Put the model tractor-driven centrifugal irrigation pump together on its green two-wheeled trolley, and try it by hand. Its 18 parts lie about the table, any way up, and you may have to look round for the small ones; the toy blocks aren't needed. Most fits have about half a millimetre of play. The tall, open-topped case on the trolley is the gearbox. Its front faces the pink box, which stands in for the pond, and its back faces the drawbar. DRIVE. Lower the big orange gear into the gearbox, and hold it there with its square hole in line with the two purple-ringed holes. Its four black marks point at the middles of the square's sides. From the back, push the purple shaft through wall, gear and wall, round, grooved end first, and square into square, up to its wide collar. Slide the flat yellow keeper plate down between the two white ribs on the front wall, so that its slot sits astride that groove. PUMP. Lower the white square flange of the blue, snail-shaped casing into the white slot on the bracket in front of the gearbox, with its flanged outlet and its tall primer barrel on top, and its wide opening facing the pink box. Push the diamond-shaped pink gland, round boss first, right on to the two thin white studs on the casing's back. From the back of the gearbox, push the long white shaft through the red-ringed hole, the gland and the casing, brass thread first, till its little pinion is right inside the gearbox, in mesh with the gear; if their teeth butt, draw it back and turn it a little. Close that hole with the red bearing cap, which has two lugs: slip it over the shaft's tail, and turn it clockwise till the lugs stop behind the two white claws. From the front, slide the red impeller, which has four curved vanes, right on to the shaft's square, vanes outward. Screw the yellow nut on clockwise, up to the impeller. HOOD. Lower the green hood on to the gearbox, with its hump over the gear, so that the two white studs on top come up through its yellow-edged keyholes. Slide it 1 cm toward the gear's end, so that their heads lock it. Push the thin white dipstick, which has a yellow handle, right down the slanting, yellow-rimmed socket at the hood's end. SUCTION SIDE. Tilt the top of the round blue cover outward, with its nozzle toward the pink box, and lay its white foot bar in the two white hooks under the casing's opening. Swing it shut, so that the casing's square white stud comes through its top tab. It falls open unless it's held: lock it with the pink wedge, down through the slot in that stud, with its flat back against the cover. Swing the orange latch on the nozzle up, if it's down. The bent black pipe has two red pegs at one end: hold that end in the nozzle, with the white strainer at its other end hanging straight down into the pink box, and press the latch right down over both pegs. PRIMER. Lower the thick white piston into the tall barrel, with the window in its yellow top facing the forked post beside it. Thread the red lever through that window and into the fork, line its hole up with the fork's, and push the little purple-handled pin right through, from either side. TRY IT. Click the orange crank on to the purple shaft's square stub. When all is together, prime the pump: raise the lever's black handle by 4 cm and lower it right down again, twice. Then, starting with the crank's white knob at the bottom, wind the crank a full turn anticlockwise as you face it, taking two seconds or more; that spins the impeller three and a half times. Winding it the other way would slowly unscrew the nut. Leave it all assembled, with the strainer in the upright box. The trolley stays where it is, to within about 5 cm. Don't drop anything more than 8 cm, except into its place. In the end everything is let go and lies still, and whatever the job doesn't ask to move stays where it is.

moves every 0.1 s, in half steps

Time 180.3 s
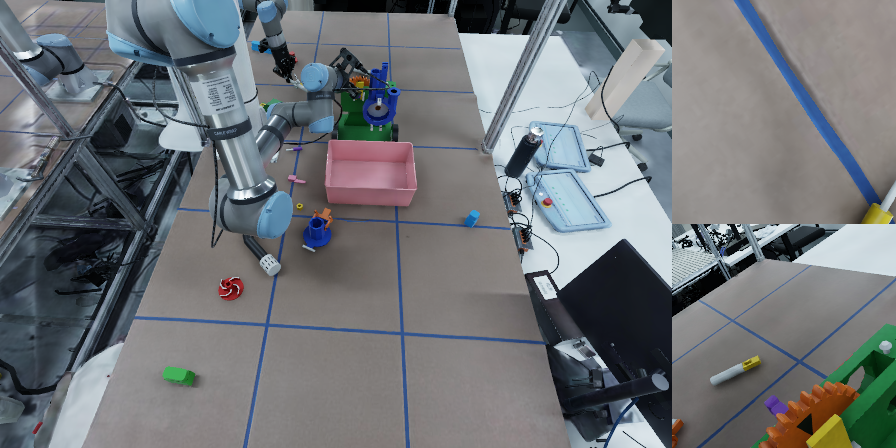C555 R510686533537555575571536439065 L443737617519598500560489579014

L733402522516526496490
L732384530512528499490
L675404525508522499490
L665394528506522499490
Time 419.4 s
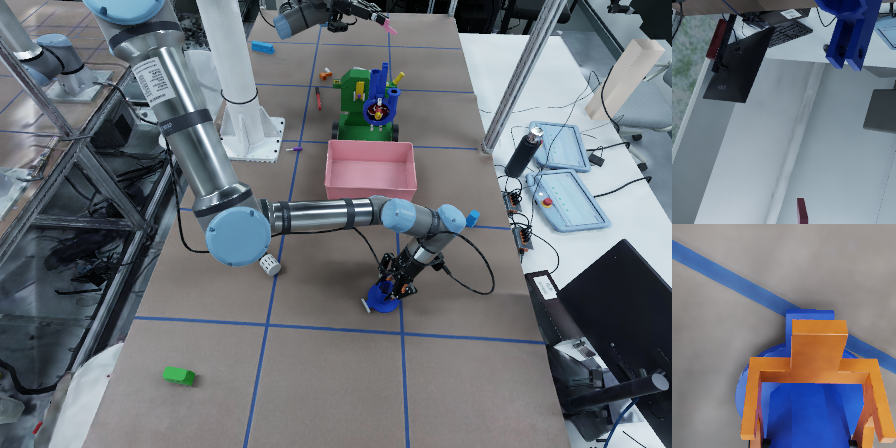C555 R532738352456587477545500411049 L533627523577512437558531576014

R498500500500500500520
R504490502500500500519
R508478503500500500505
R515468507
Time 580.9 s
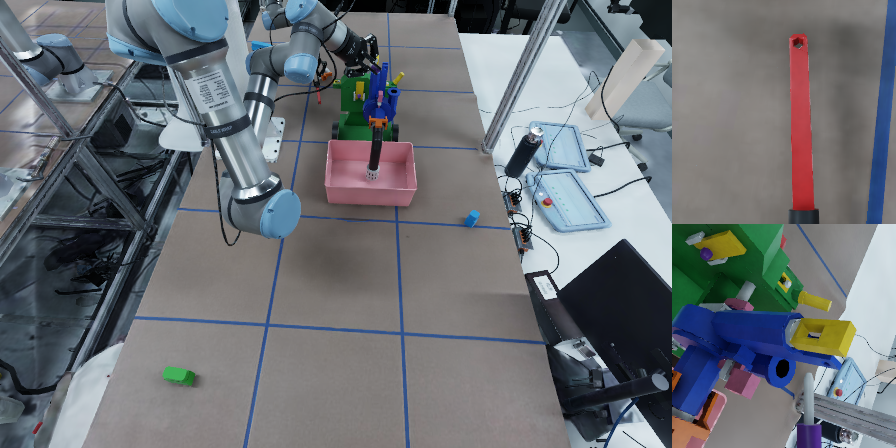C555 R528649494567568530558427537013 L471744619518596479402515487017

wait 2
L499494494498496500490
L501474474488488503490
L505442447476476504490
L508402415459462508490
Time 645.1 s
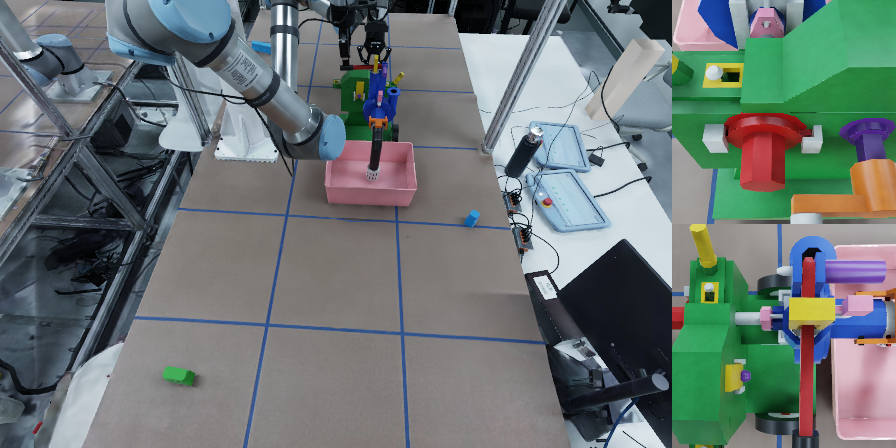C555 R505657519509600501494501400045 L531701571497587450400500506035

L497510494
L497510494
L497508492
L497508492
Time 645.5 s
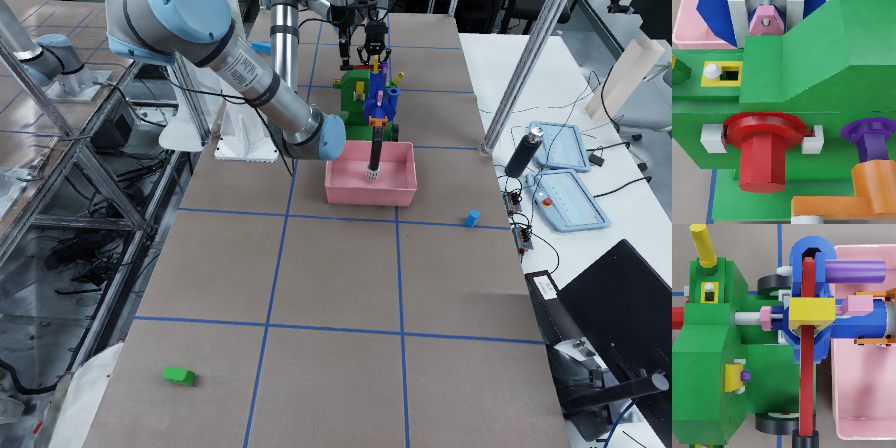C555 R505657519509600501494501400045 L531701571497587450400500506035

L497508494
L497506494
L498504496
L498504496
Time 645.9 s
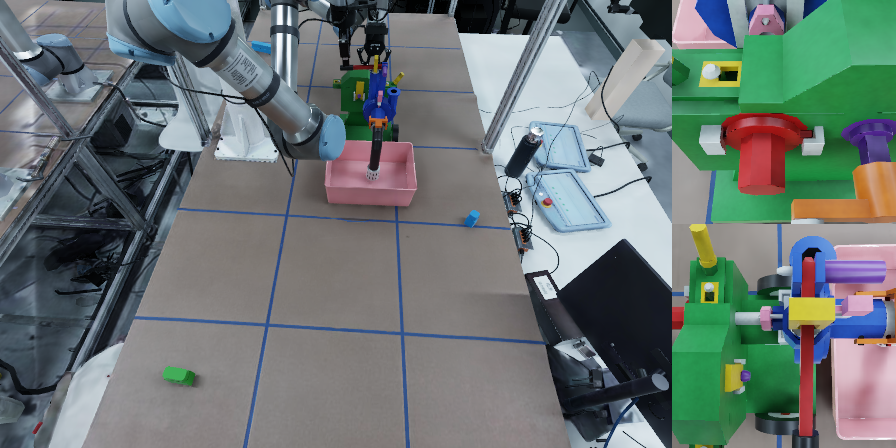C555 R505657519509600501494501400045 L531702570497587450400500506035

L498502498
L498502498
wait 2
L498502498500500500465
L500502498500500500465
L500502500500500500465
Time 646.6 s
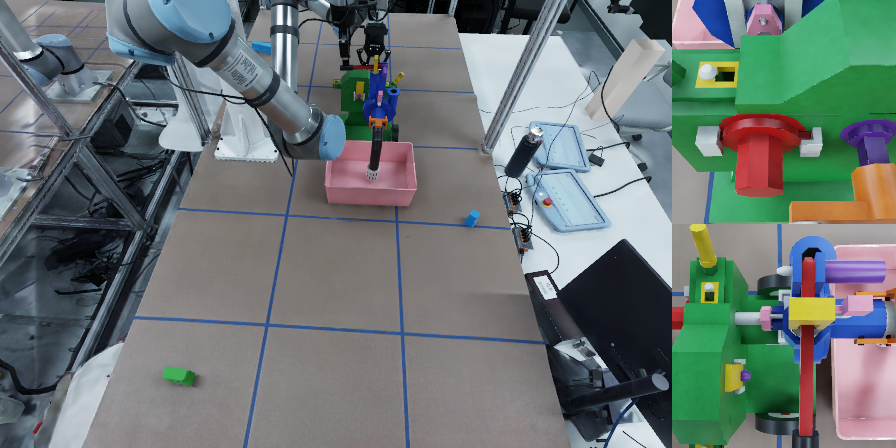C555 R505657519509600501494501400045 L531702570497587450400500506031

hold
L500502500500500500472
L500500500500500500481
L500500500500500500481
L500500500500500500481
L500510500
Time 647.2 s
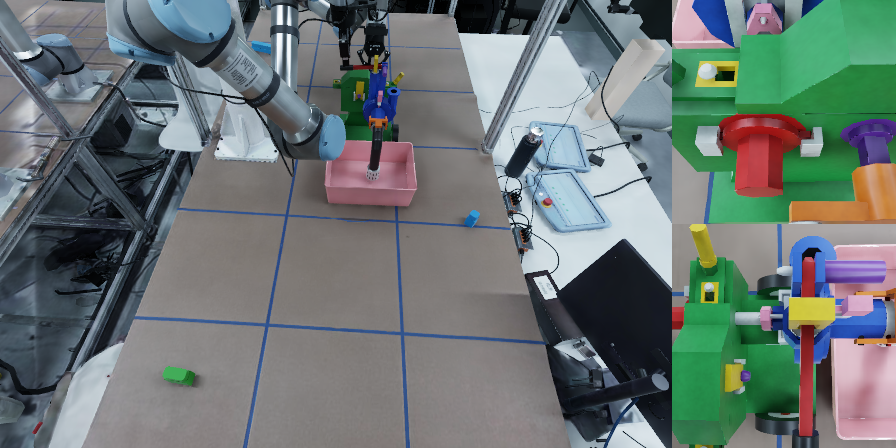C555 R505657519509600501494501400045 L531703570497587450400500506018

L500522498
L496530498
L494538499
L488540499
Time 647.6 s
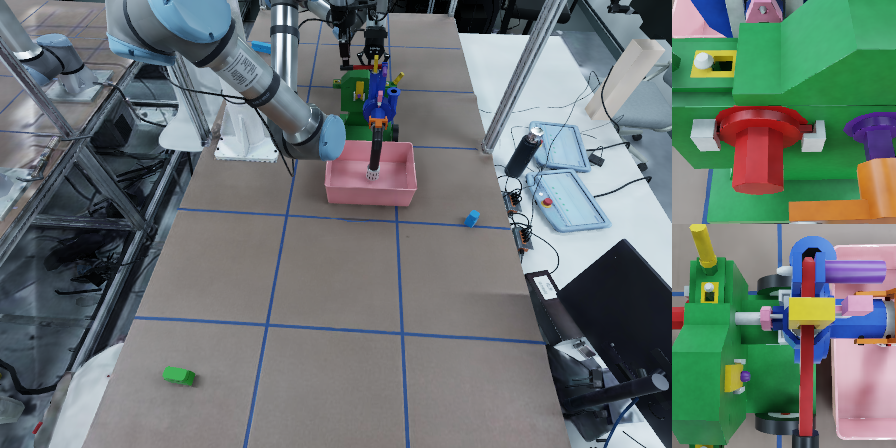C555 R505657519509600501494501400045 L531706570497587450400500506018

L484540502
L486530501
L482528502
L482524502
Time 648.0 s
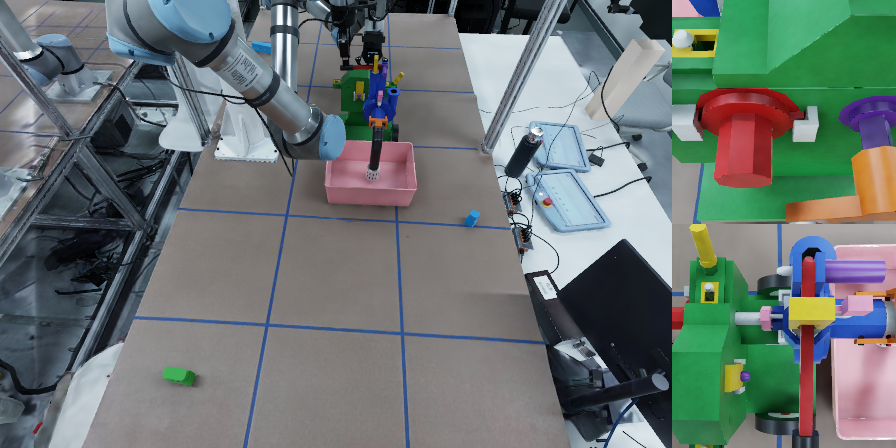C555 R505657519509600501494501400045 L529710570497587450400500506018

L482522502
L480520502
L480518502
L480516502
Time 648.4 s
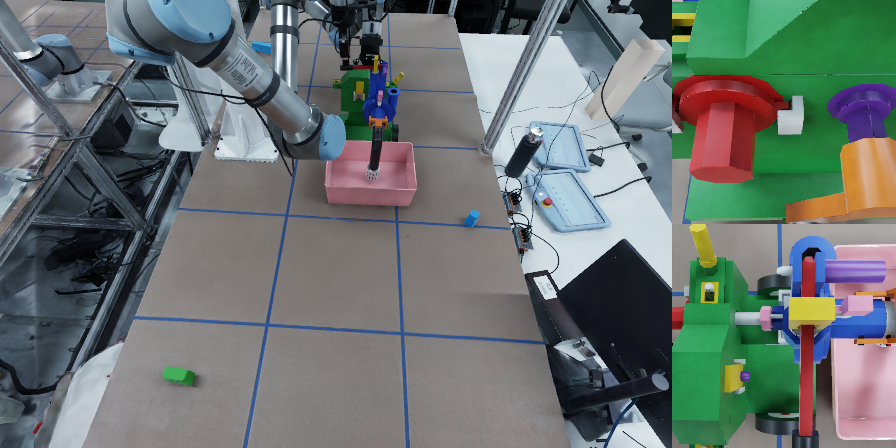C555 R505657519509600501494501400045 L527712570497587450400500506018

L482514502
L482512502
L482510502
L482508502
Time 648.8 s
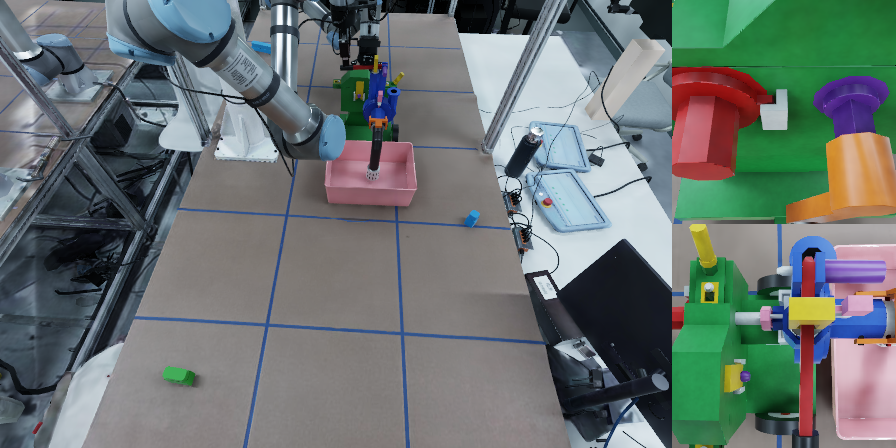C555 R505657519509600501494501400045 L525714570497587450400500506018

L484506502
L484506502
L486504501
L488504501
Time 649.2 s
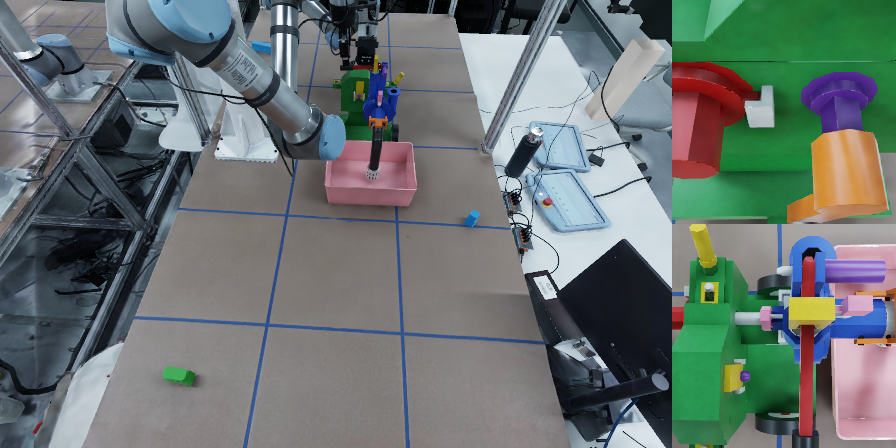C555 R505657519509600501494501400045 L524714570497587450400500506018

L490502501
L490502501
L490502501
L490502501
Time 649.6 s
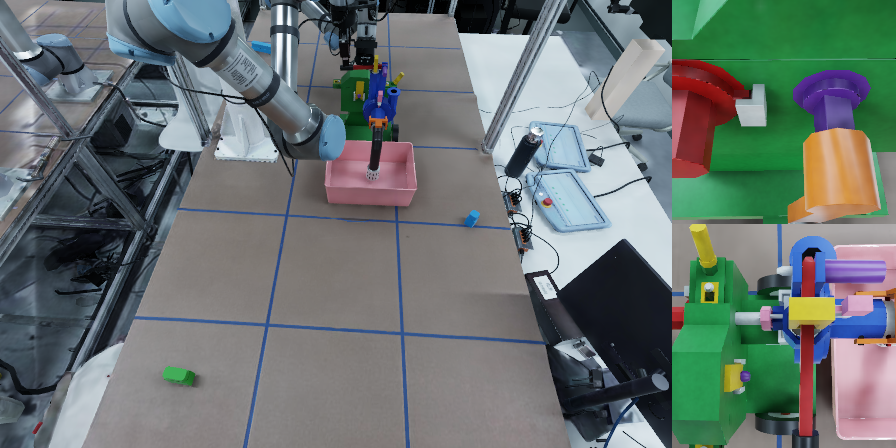C555 R505657519509600501494501400045 L523715570497587450400500506018

L490502501
L490502501
L490502501
L490500501
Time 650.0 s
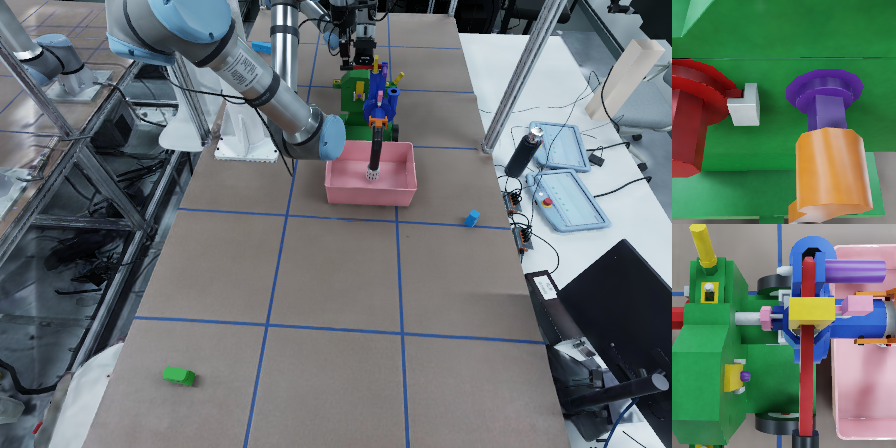C555 R505657519509600501494501400045 L522715570497587450400500506018

L490500501
L488500501
L490500501
L492500501
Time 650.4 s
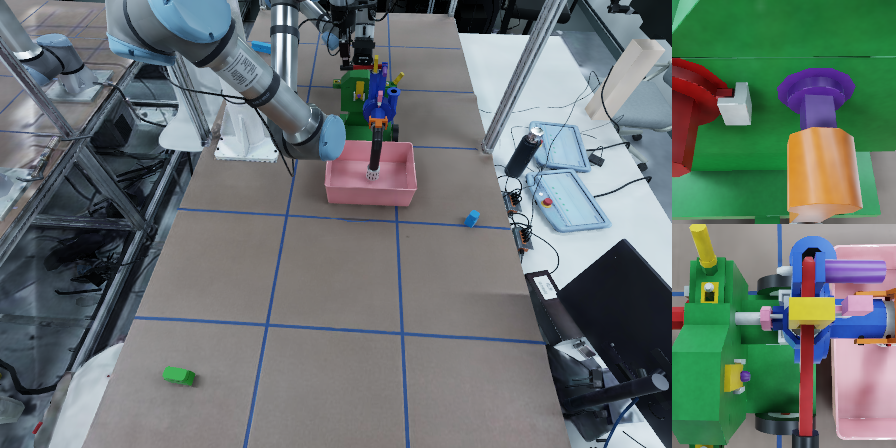C555 R505657519509600501494501400045 L521715570497587450400500506018

L494500501
hold
hold
L486498501
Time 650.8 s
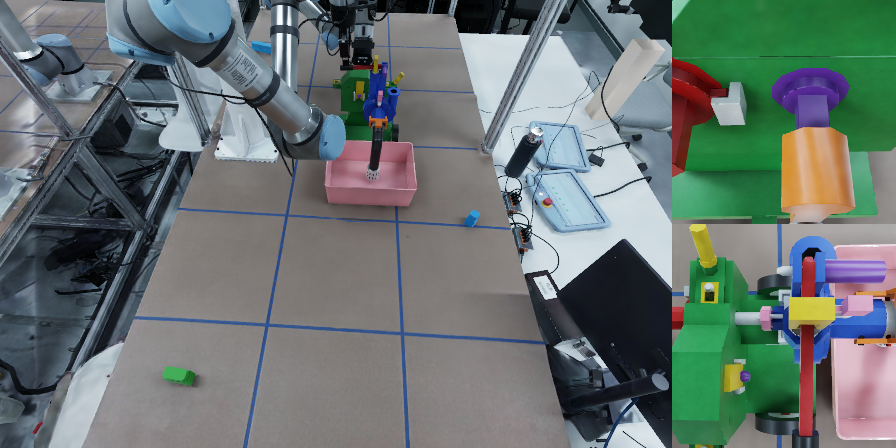C555 R505657519509600501494501400045 L520715570497587450400500506018

L476498502
L476498502
L470494503
L468490503
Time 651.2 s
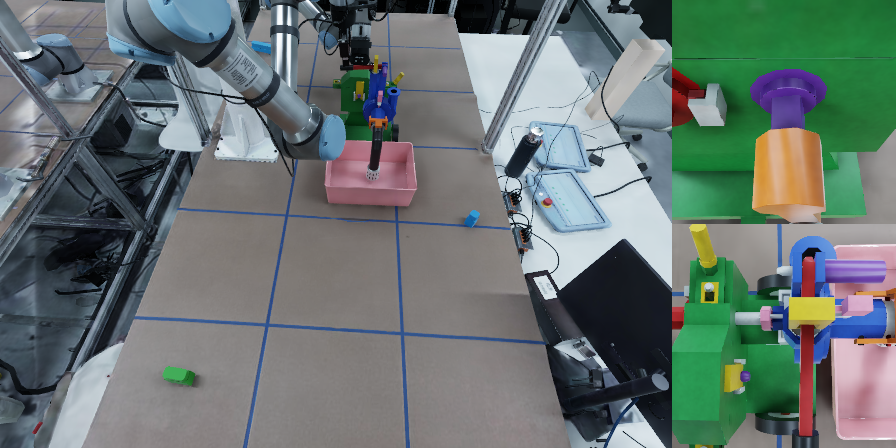C555 R505657519509600501494501400045 L517715570497587450400500506018

L472490503
L472484503
L470480503
L476482502
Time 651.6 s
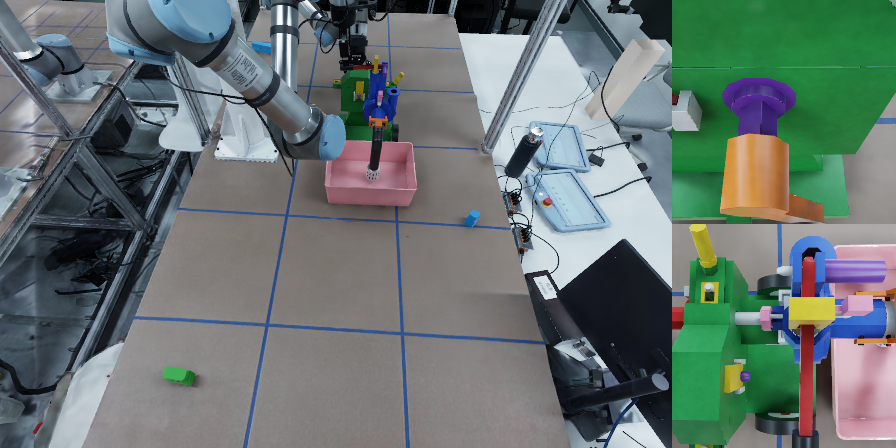C555 R505657519509600501494501400045 L513713571497587450400500506018

L476478502
L476474502
L480476502
L482470502
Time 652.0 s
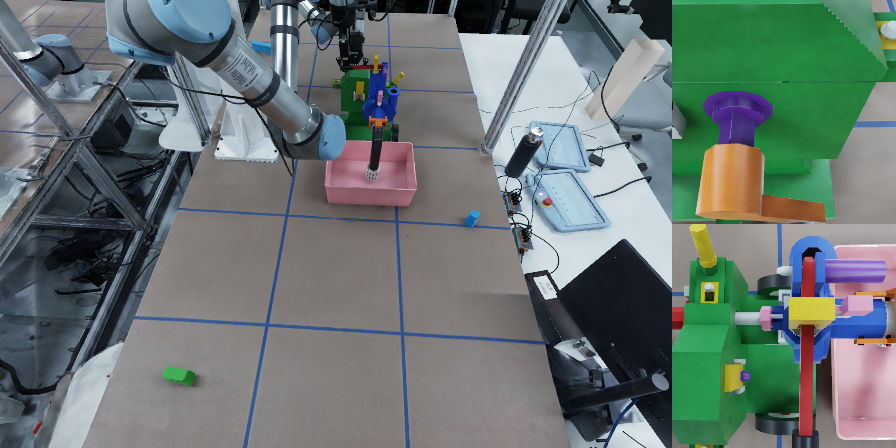C555 R505657519509600501494501400045 L510710571497587450400500506018

L484466502
L488472499
L492466499
L494462501
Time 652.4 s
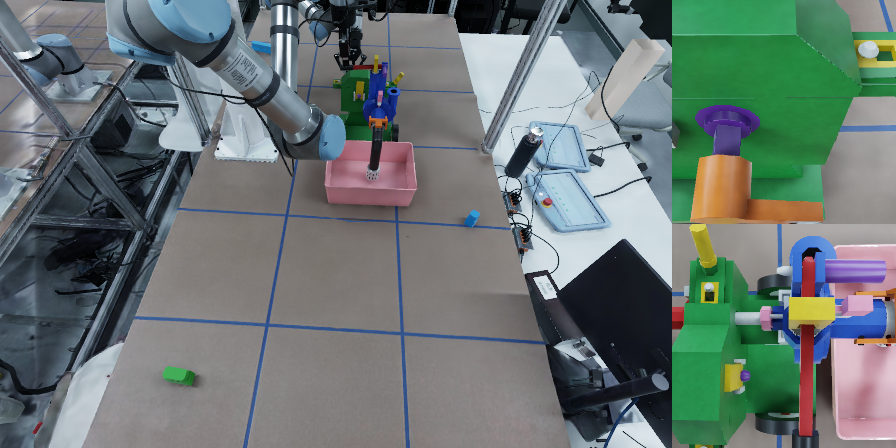C555 R505657519509600501494501400045 L508707571497587450400500506018

L498468500
L502462500
L506460499
L508466499
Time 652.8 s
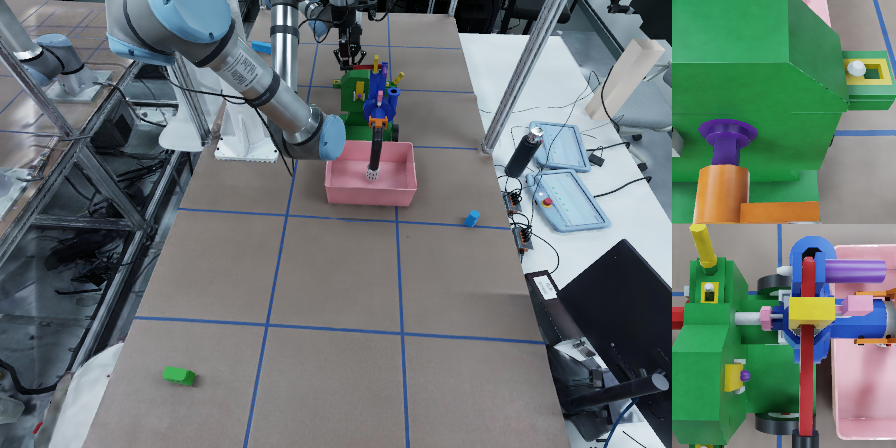C555 R505657519509600501494501400045 L508703571496587450400499506018

L514464499
L518462498
L516468498
L522466498
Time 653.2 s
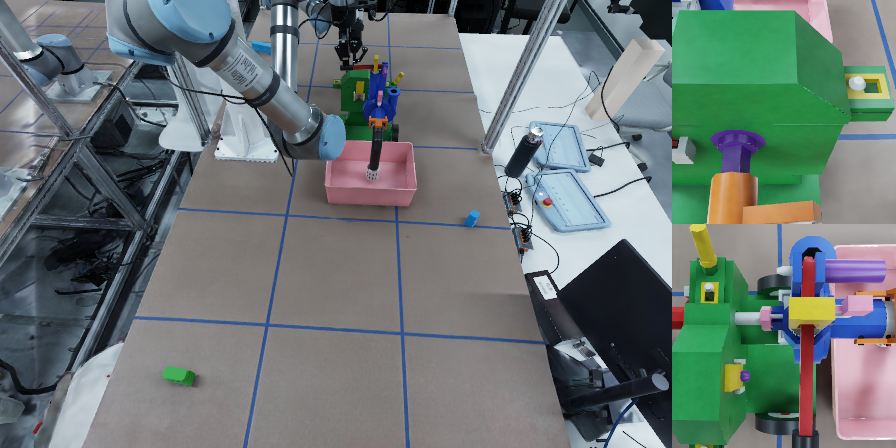C555 R505657519509600501494501400045 L509699571496587450400499506018

L526466498
L524470498
L530472497
L536472497
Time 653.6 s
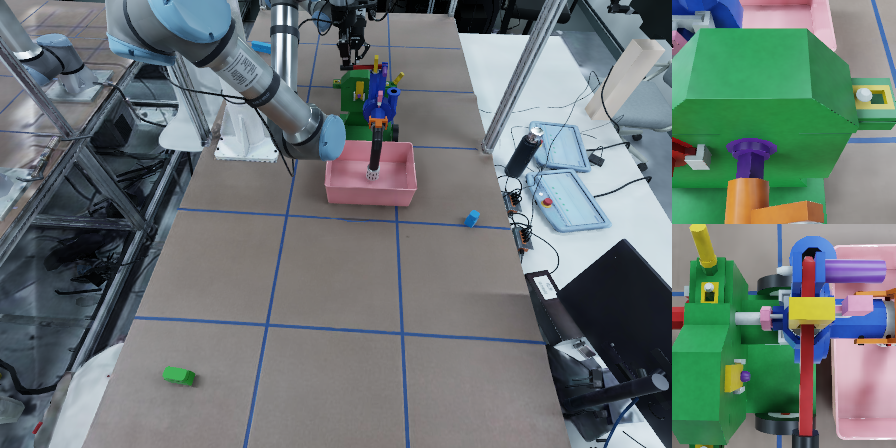C555 R505657519509600501494501400045 L511695571496587450400499506018

L532478497
L538482496
L542484496
L538488496
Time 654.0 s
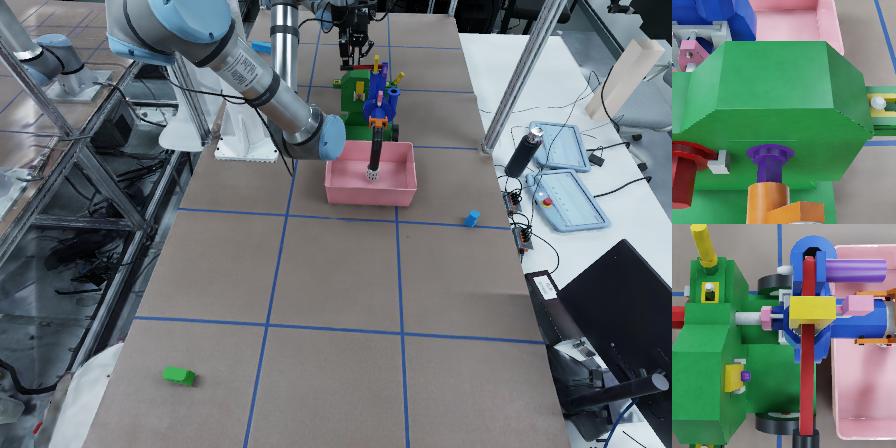C555 R505657519509600501494501400045 L515693571496587450400499506018

L542492498
L544496498
L538498498
L540504498
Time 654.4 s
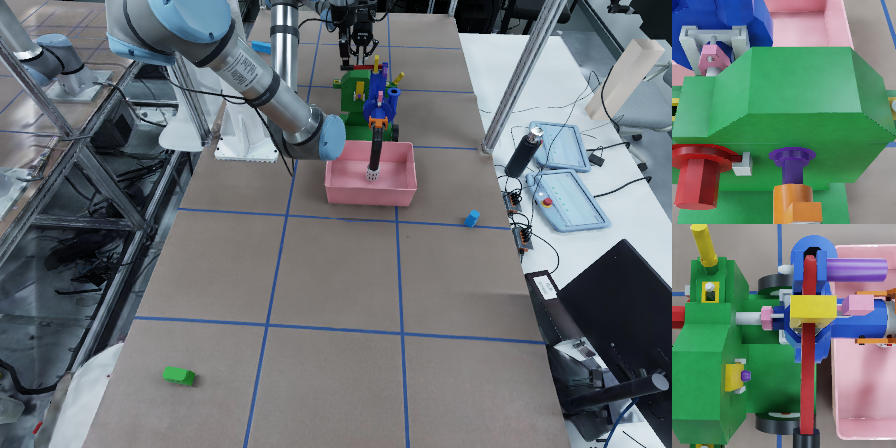C555 R505657519509600501494501400045 L519692570496586450400500506018

L542508498
L536508499
L538514498
L538520498
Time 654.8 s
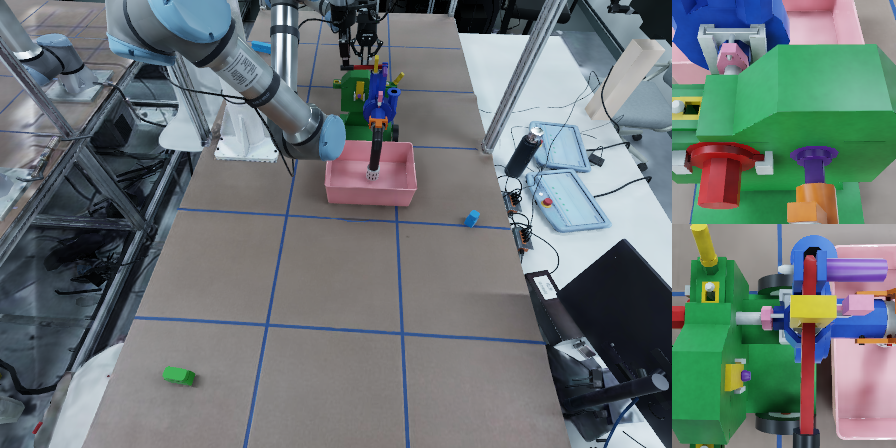C555 R505657519509600501494501400045 L524693570497586450400500506018

L532518497
L530524499
L530528499
L524524498
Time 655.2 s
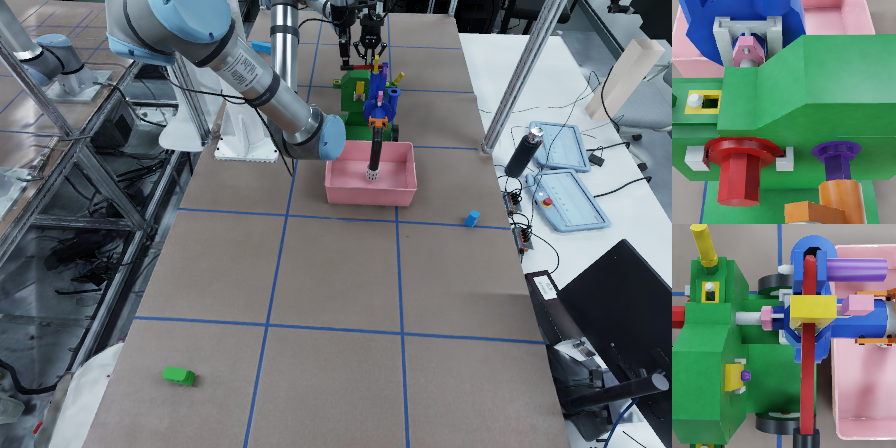C555 R505657519509600501494501400045 L527695570497587450400500506018

L522530498
L520534498
L516530498
L514534499
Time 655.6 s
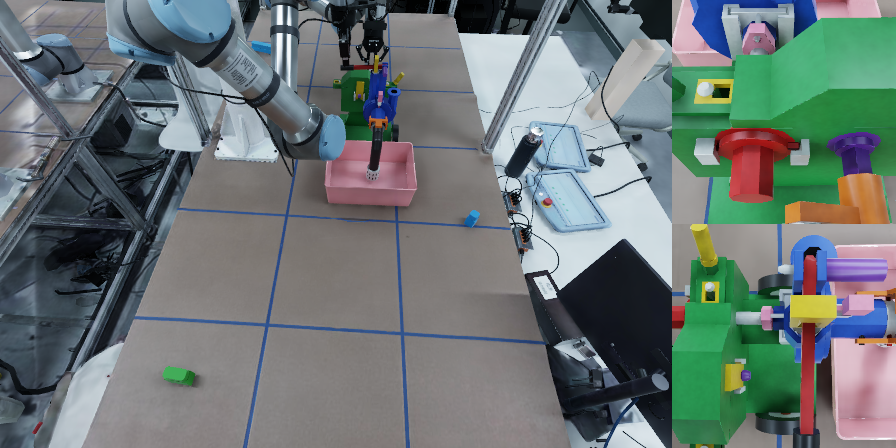C555 R505657519509600501494501400045 L530698570497587450400500506018

L512540499
L508534499
L504538500
L502540500
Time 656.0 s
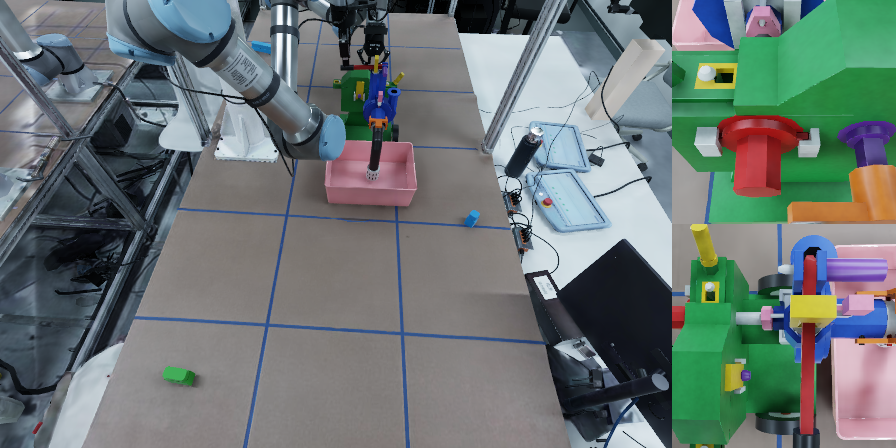C555 R505657519509600501494501400045 L531702570497587450400500506018

L500534500
L494536501
L490538501
L492532501
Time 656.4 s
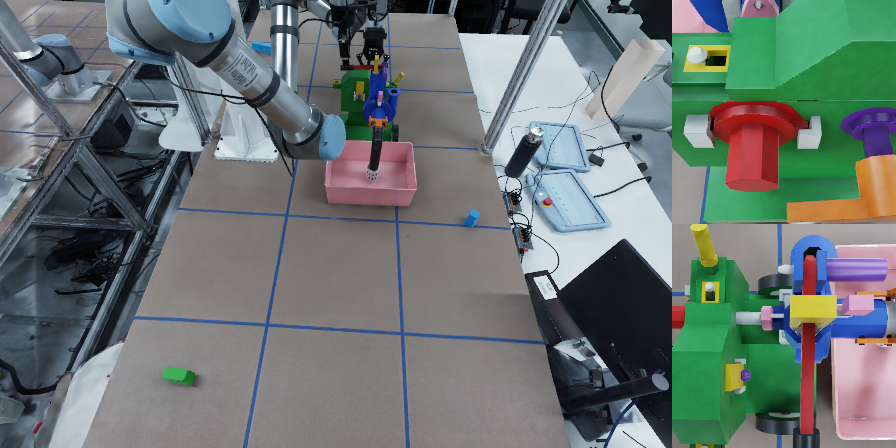C555 R505657519509600501494501400045 L531706570497587450400500506018

L486534501
L482534502
L484528502
L480526502
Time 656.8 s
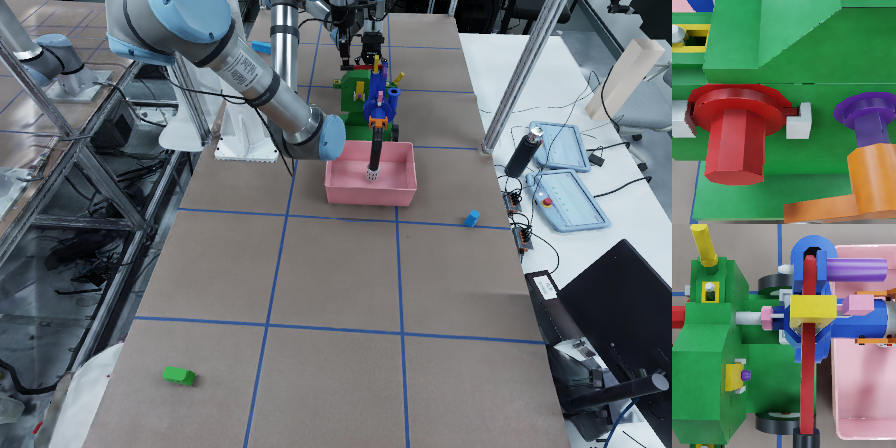C555 R505657519509600501494501400045 L528710570497587450400500506018

L476524502
L476522502
L476520502
L476516502
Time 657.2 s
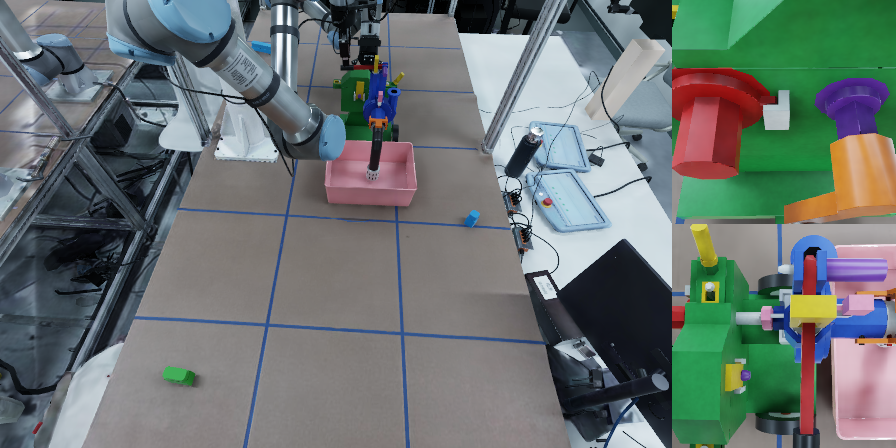C555 R505657519509600501494501400045 L525713570497587450400500506018

L476512502
L478510502
L480508502
L480506502
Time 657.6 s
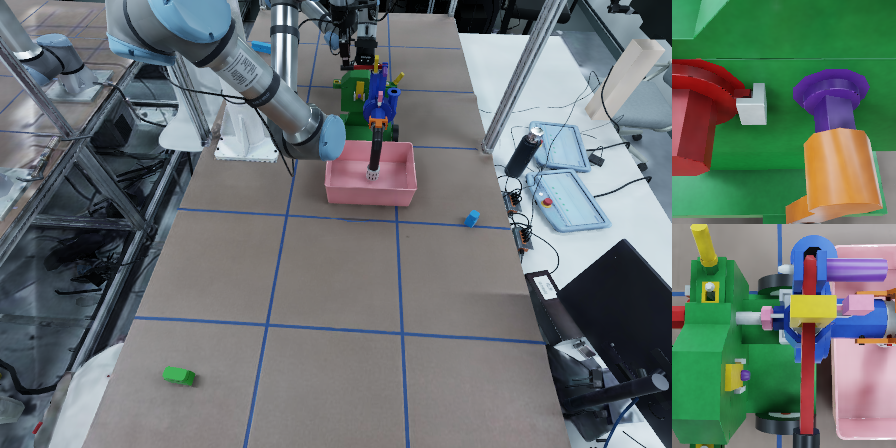C555 R505657519509600501494501400045 L523715570497587450400500506018

L482504502
L484502502
L486502501
L488502501
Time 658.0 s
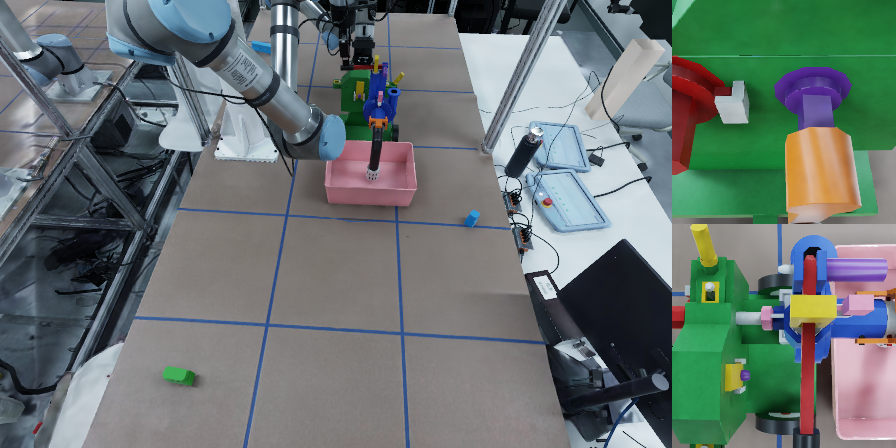C555 R505657519509600501494501400045 L520715570497587450400500506018

L490502501
L490500501
L492500501
L492500501
